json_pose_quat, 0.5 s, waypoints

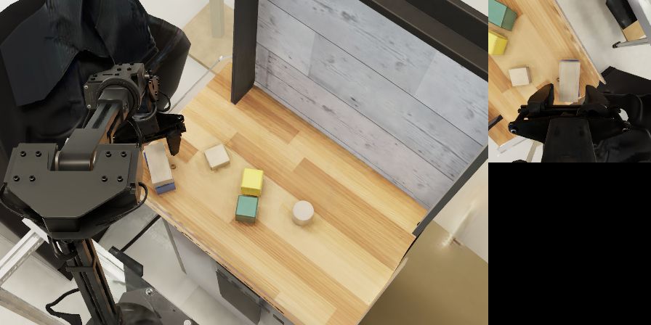R 231 151 68, -8 -11 -99, -80 60 0, 42. Camera 11 -162 882, 31 22 -92, 58 -81 0
{"arm": {"position": [0.231, 0.151, 0.068], "rotation": [0.062, 0.446, -0.892, 0.032], "gripper": 0.042}}

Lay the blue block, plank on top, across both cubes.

{"arm": {"position": [0.229, 0.150, 0.028], "rotation": [0.062, 0.447, -0.892, 0.031], "gripper": 0.041}}
